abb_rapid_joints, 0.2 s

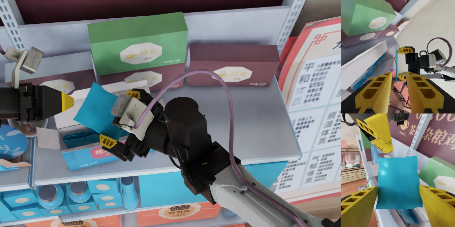R joints 27 89 58 15 -24 -22, 390 29 206, 59 77 -26, 81 -54 25, 82. L joints 3 113 116 -78 67 19, 406 117 260, 14 -91 -38, -51 -40 77, 28. Camera 15 -4 856, 50 -11 -86, -14 -99 4
T_ROB_R: MoveAbsJ [27.5,89.4,58.5,14.6,-23.9,-22.2], vmax, fine, tool0;
T_ROB_R: g_MoveTo 81.8;
T_ROB_L: MoveAbsJ [2.8,113.1,115.6,-78.2,67.0,18.7], vmax, fine, tool0;
T_ROB_L: g_MoveTo 27.6;

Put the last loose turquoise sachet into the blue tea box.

T_ROB_R: g_MoveTo 78.1;
T_ROB_L: MoveAbsJ [2.8,113.6,115.9,-78.5,66.8,18.7], vmax, fine, tool0;
T_ROB_L: g_MoveTo 28.1;
